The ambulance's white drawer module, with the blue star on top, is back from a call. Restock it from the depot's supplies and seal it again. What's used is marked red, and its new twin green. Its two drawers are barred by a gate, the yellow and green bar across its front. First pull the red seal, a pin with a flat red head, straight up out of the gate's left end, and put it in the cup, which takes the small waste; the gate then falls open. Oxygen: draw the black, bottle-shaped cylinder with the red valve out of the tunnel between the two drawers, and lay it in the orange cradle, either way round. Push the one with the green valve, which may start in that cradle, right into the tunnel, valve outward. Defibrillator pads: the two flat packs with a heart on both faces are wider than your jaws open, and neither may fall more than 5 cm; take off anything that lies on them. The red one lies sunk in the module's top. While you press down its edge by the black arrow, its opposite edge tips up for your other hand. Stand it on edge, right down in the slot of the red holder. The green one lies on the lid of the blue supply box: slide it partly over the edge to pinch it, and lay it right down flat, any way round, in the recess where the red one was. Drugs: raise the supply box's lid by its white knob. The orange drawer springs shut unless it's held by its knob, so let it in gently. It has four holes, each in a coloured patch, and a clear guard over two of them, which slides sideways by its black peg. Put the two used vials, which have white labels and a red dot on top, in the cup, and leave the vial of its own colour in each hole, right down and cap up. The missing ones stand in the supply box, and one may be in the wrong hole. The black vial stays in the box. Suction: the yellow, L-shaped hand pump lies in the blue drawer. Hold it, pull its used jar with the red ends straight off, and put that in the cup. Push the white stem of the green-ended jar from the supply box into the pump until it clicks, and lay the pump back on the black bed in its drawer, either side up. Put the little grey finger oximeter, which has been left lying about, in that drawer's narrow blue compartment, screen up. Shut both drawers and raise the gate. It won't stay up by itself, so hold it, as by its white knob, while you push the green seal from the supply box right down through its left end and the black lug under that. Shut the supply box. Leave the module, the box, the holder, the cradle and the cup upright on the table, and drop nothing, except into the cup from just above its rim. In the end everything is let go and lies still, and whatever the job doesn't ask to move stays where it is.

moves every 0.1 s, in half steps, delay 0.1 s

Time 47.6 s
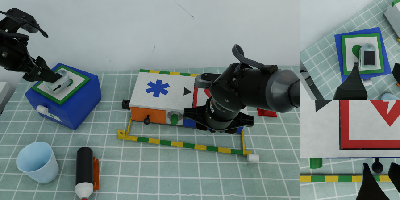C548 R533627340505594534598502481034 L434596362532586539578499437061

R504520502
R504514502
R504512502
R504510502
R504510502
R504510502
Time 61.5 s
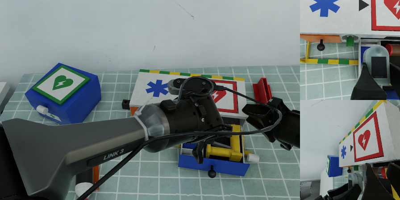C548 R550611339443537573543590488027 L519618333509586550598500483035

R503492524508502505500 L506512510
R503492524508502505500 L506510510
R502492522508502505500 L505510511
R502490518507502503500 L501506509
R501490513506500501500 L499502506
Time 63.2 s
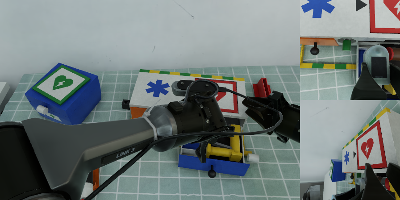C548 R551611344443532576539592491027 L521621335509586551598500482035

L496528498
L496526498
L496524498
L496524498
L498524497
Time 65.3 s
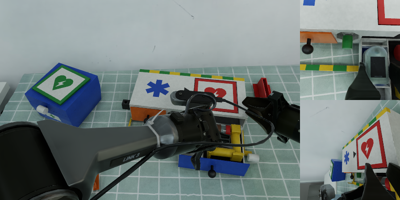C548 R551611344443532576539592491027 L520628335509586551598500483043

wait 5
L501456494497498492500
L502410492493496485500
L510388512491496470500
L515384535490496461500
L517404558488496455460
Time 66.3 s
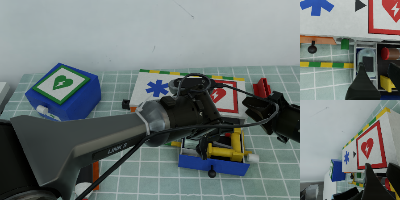C548 R551611344443532576539592491027 L522617336516587547598490484043

L520420565488498455460
L521450574487500456472
L522480576487502461492
L519504564488502470500
L514518555491502478500
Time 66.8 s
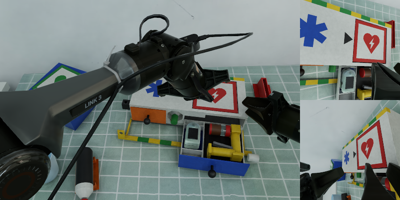C548 R551611344443532576539592491027 L525606350541583539591460489000

L511516547495500482500
L508512542498500485500
L505510537499500487500
L504506533500500488500
L504504528501498490500
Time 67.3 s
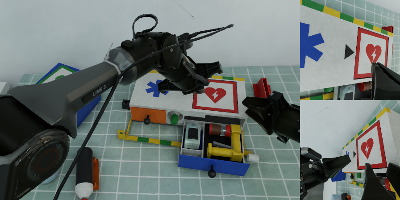C548 R551611344443532576539592491027 L526611358549580534586450491000

L503502527501498490500
L503500524502498492500
L502500525502498492500
L502502525502498492500
L501500521503498493500
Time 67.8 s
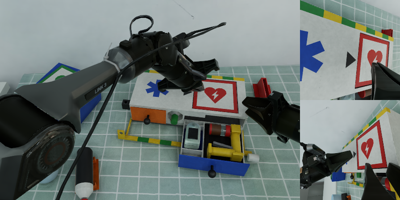C548 R551611344443532576539592491027 L527612361553578533584446492000

L501498516
L500494512
L502494511
L501494509
L501492509
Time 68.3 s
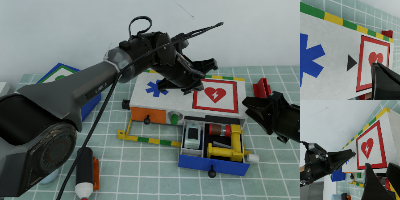C548 R551611344443532576539592491027 L527613362554578533583445493000

L500494507
L499496506
hold
hold
hold
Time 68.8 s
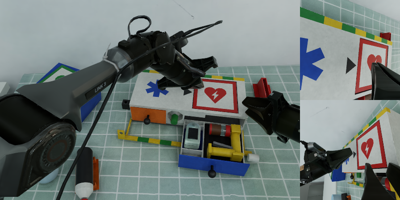C548 R551611344443532576539592491027 L527612363554576534583444493000

hold
L503514501
L503526501
L502534499
L501536497
L500534496
L498530494
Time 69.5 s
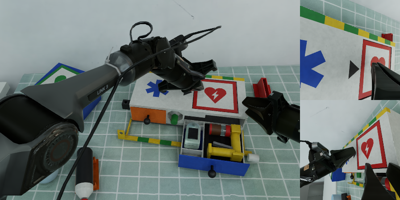C548 R551611344443532576539592491027 L527615364555576535582444492000

L498526494
L498528494
L498528494
L498524494
L498518494
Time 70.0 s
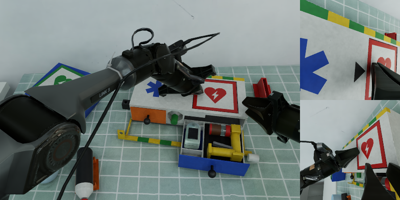C548 R551611344443532576539592491027 L527619364555575536582444492000

L498516494
L497518492
L497518492
L497516492
L497514492
L500510493
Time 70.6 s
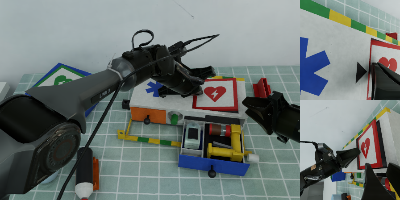C548 R551611344443532576539592491027 L527620364555576536582444492000

L502506496
hold
hold
R488504510
R478510521503500501500
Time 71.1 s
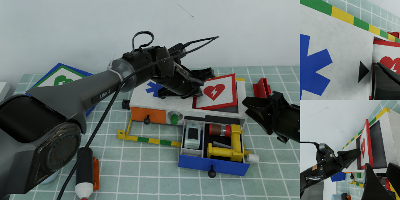C548 R551611344443532576539592491027 L527620364555576535583444492000

R473512529
R476510529
R483504522
R486504519
R487504517
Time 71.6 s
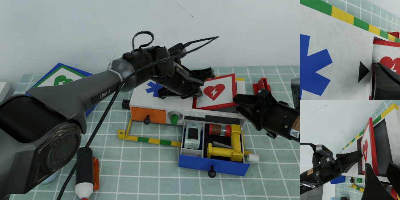C548 R547613348442530576539592493027 L527620364555576535583444492000

R487504517
R491504513
R493506511
R491506513
R490506514
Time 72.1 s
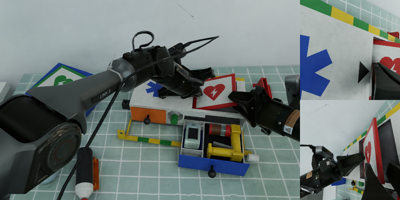C548 R545614351442530576539592494027 L527620364555576535583444492000

R491506513
R494506509
R497506507
R499504503
R499504503
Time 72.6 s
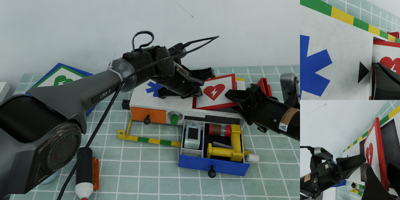C548 R544614353442530576539592494027 L527620364555576535583444492000

R499504503
R499504503
hold
hold
R500500500500500500473
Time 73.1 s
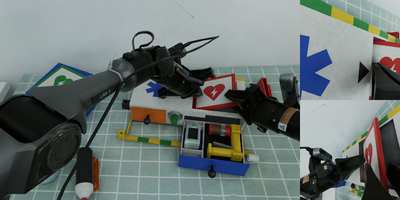C548 R543615353443531576539592492027 L527620364555576535583444492000

R500500500500498500473
R500500500500498500488
hold
hold
hold
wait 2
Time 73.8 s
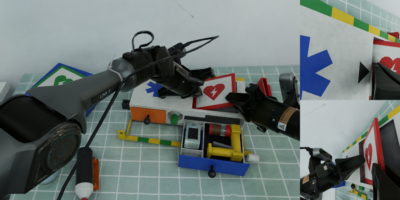C548 R543614353443531576539592493005 L527620364555576535583444492000

hold
hold
L484474501
L472446504
L465428505
R499486498 L444420516507502500500
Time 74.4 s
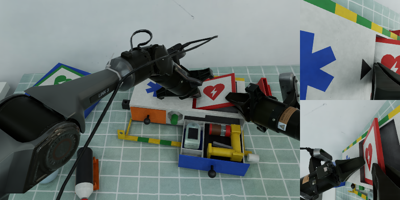C548 R543614353442531576539592493005 L525620363554578532583445494000

R499470498 L427418527514500500500
R501458497 L417422529517502501500
R500462500 L442442520514502500500
R506454498505502497496 L441450516514504503500
R510448496505502492496 L433452514515504505500
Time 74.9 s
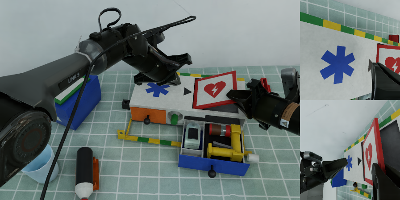C548 R544611353443533575540591491005 L511611366551579534585449490000

R516438495507502489496 L421448514518506505500
R511452495506502491496 L439452515515504502500
R523458495508506486496 L438452513517504504500
R535460495508510479496 L432452508518506505500
R543458489507510474496 L421448505519508507500
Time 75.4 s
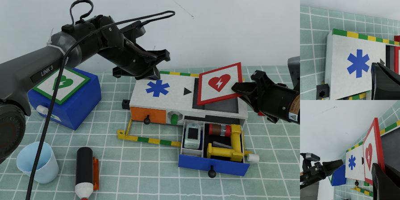C548 R546603351447536577549587493005 L497608368548580536587454483000

R534470490504508481496 L439452508517504504500
R536474494506510480496 L438454503515504505500
R539472499507512477496 L431456499516506506500
R548468501509514473496 L419454495517508508500
R537474503506510480496 L438458499515506505500
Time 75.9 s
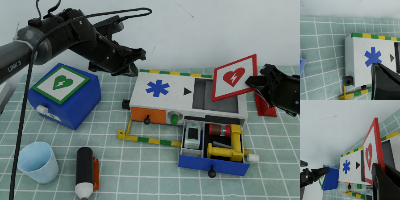C548 R553598350457541580562578492005 L482604367545581538589461476000

R539474509508510479496 L438460503516506506500
R540472515508512476496 L432464505517508508500
R545470519510514470496 L418466505519510512500
R536474515508510479496 L437466505516506506500
R534476516506510480496 L438472513517506508500
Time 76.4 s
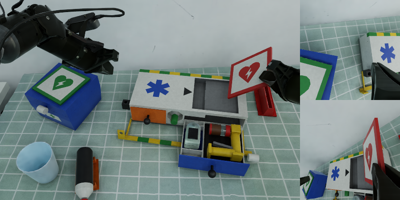C548 R560596352470546584574567490005 L468602368542581541590469469000

R534476521507510477496 L432478519515508509500
R539474525506512472496 L421480524517510513500
R531478519505508478496 L439480520515508509500
R530480521503510479496 L442486527515508509500
R533484526504510476496 L436492533515510509500
